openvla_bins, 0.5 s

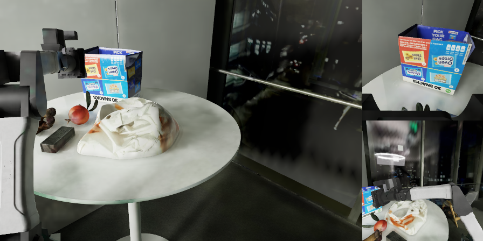R -381 -167 911, -3 -20 98, 100 -3 2, 46. Camera 442, 5 -90 -43

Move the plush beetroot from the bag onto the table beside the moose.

128 128 128 127 127 128 159
